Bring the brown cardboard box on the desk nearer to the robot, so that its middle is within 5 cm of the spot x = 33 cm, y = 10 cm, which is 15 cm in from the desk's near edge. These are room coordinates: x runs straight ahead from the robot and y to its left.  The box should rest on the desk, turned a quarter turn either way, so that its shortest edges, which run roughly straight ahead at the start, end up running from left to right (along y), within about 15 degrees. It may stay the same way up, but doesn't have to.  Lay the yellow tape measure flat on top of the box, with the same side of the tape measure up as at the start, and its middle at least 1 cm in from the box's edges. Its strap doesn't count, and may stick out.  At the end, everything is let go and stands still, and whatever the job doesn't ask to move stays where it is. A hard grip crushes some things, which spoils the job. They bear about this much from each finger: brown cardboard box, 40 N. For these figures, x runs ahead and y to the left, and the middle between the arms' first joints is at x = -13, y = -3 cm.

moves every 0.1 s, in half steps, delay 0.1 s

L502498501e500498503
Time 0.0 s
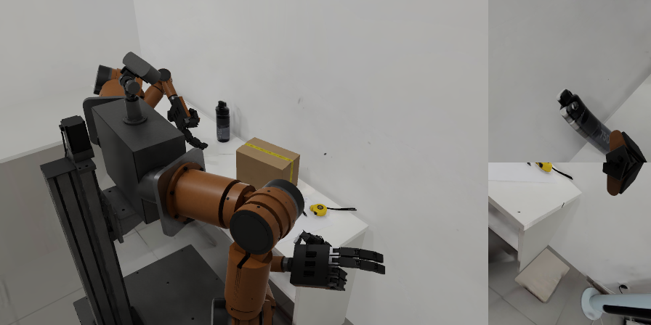C535 R580749471561563548439499579150e509740412 L443747697575536556560501420151e358731685

L505494506504502498500e498494509
L509490514510504497500e498486516
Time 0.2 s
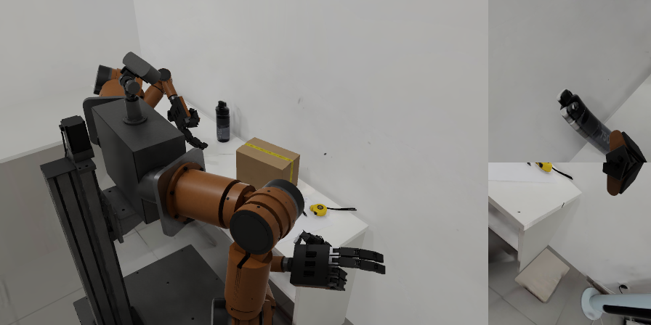C535 R580749471561563548439499579150e509740412 L443747697575534556559502419151e357730686

L512484521512508497500e499480524
L516478525516510495500e498472533
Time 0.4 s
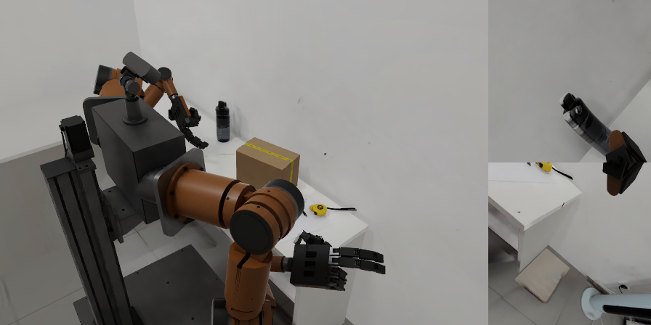C535 R580749471561563548439499579150e509740412 L444745699577532556558504418151e357729687

L521474528521510496500e497464538
L526470532524514495500e501456543
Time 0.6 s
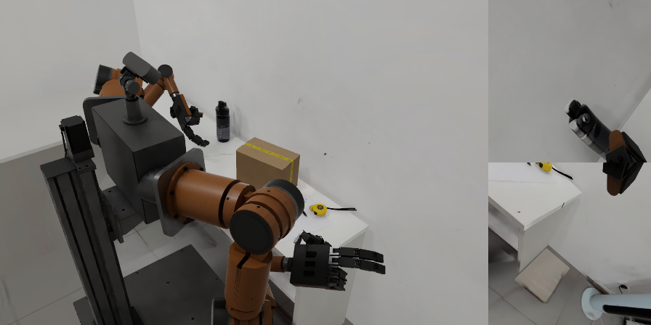C535 R580749471561563548439499579150e509740412 L446743702580526555554509417151e357725691

L532464534526518495500e503448547
L535460531529520494500e506442549
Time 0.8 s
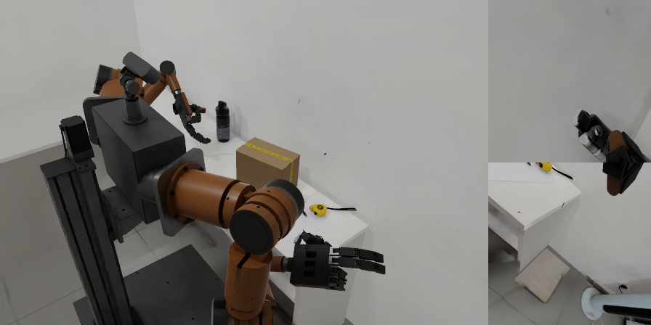C535 R580749471561563548439499579150e509740412 L450739705584519552549516414151e357720696

L540456530533522492500e506434549
L545454526535526493500e510426550
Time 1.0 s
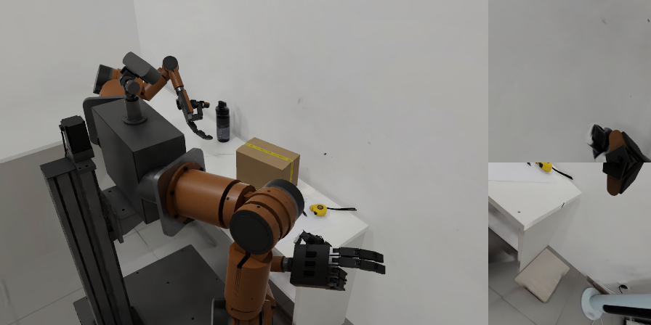C535 R580749471561563548439499579150e509740412 L455733710589508545541527413151e358712703

L549452521538528496500e519416549
L551450515538530496500e524414545
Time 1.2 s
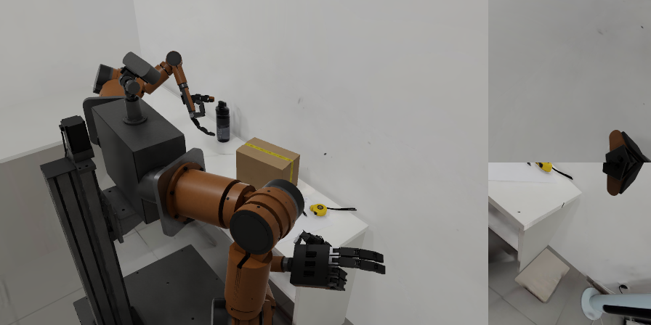C535 R580749471561563548439499579150e509740412 L461728712594500535532539414151e360703708

L557450507541536495500e530408540
L562450501542538497500e537400535
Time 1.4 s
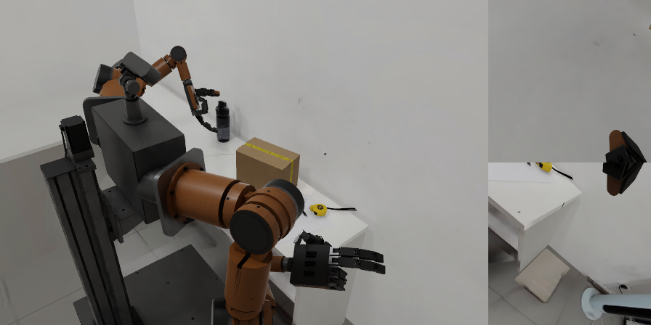C535 R580749471561563548439499579150e509740412 L467722713598493521521552417151e363693712

L562454491541538498500e542400527
L563458482543542499500e550396517
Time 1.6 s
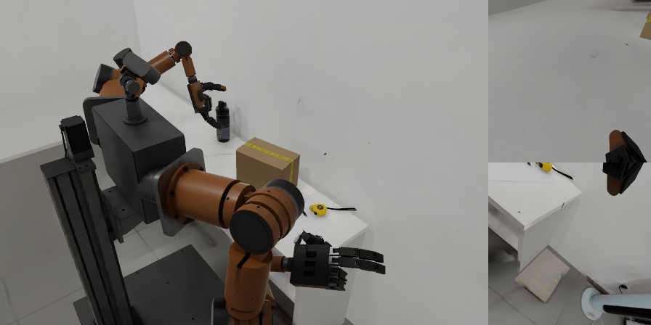C535 R580749471561563548439499579150e509740412 L472718712599490509513561422151e366685715

L564466471544548501500e558396506
L563470465543548502500e562396497
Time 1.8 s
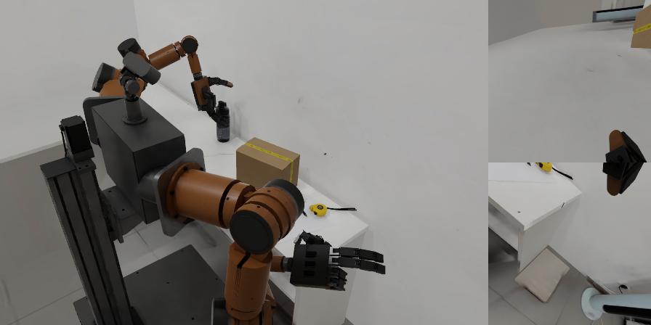C535 R580749471561563548439499579150e509740412 L479713709599490489500573432151e372673716

L563474459545548503500e570398487
L560484450545552506500e574404475
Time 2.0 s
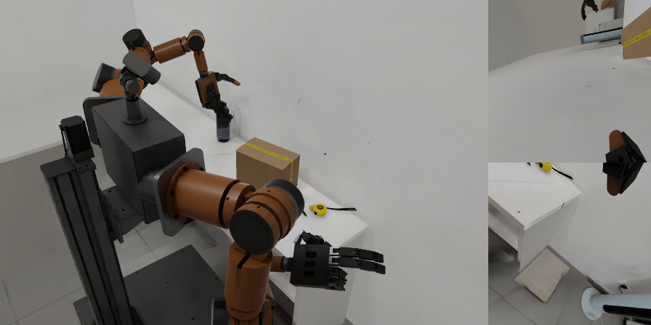C535 R580749471561563548439499579150e509740412 L488709704593496464485586451151e381659715

L557492443546554509500e579406464
L553500439544554508500e579416454
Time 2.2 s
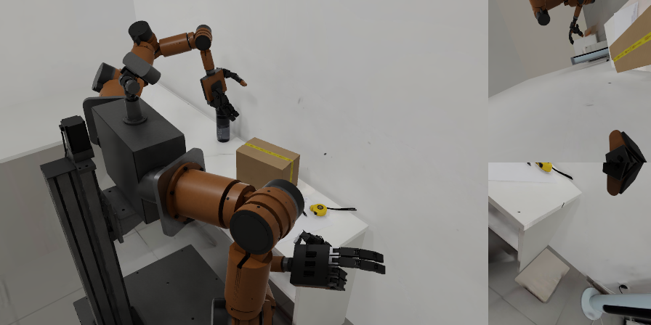C535 R580749471561563548439499579150e509740412 L493709699586504450477591466151e387651712

L549508434544556511500e580422443
L543514435543554512500e581432435
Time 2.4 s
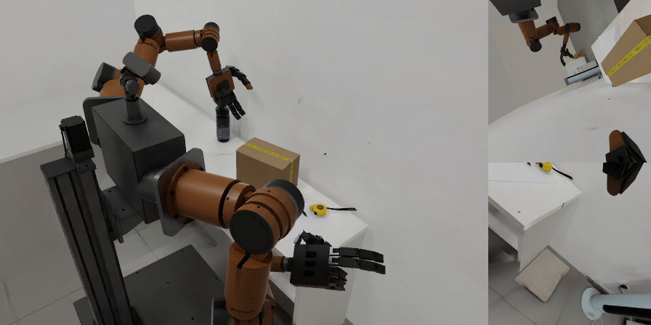C535 R580749471561563548439499579150e509740412 L499709692573516434468594488151e396643707

L540520433542556514500e579440427
L534526431541556515500e577450420
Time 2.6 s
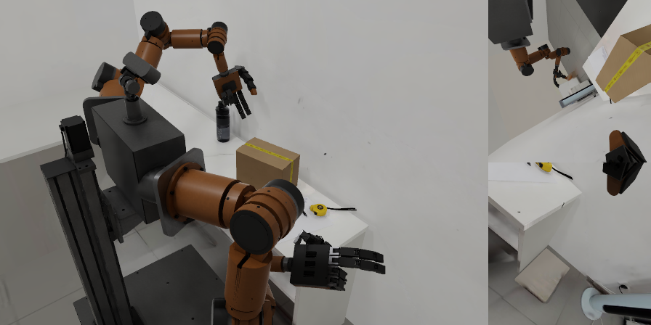C535 R580749471561563548439499579150e509740412 L503711685556531423464593511151e405635699

L529532431541556515500e573460415
L524534438539552514500e566470415
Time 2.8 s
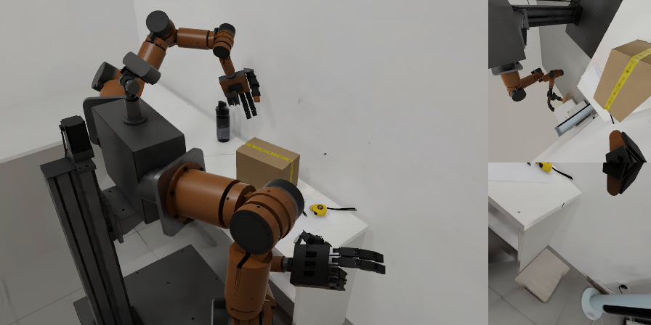C535 R580749471561563548439499579150e509740412 L507715676531550419464585539151e415630688

L520536440538552516500e562478409
L516538442537552517500e558486409
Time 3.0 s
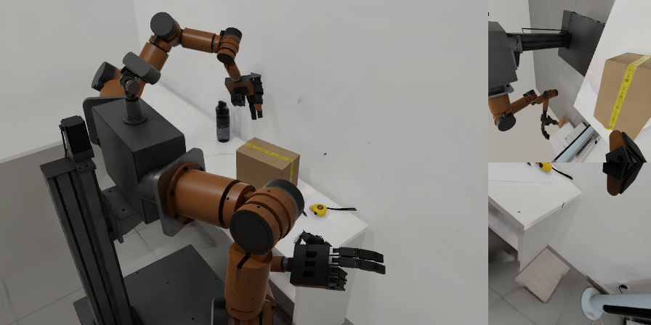C535 R580749471561563548439499579150e509740412 L509718671516560422468578553151e420627681

L512538447535546516500e551494411
L508538449534546515500e546500412
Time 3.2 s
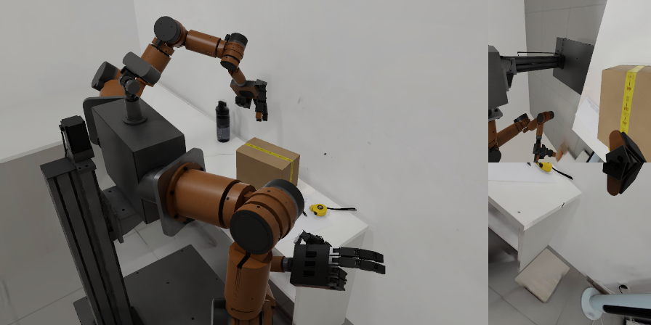C535 R580749471561563548439499579150e509740412 L511722664498571430475568569151e426626671

L507536453531544515500e538504416
L505532459528538516500e532510424
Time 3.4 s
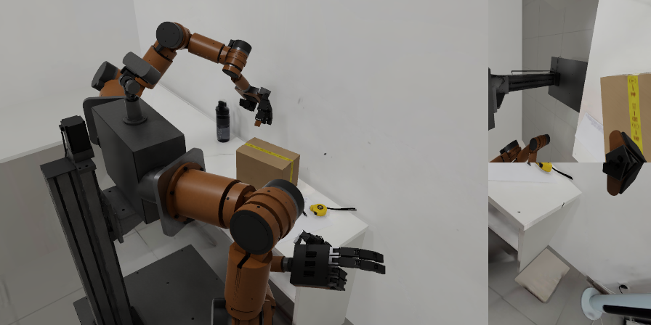C535 R580749471561563548439499579150e509740412 L512727658478580444487555583151e431626660

L504530461525536514500e527512430
L503528465524532511500e521512436
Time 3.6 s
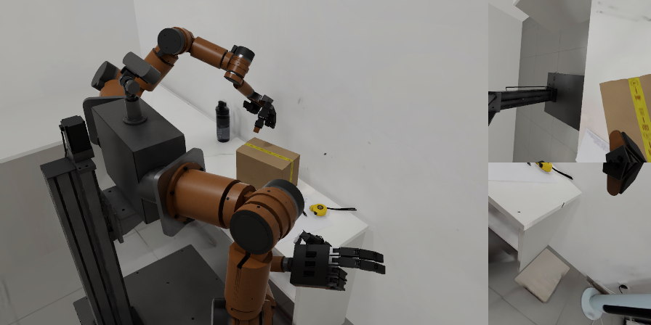C535 R580749471561563548439499579150e509740412 L512730654466583456496546589151e434627652

L503524472520526510500e516512445
L502520474516524509500e512512454
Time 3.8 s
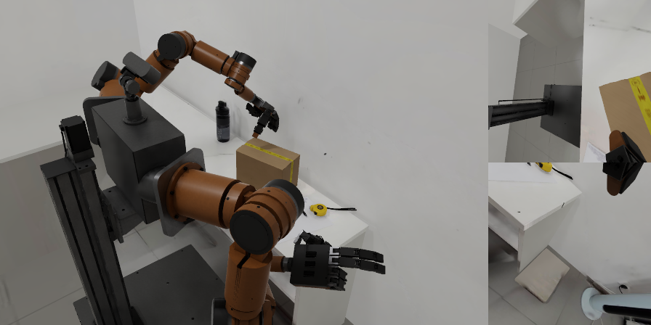C535 R580749471561563548439499579150e509740412 L512733651459585467504538592151e436629646

L502516481512518507500e508510466
L500512487509512504500e505508476
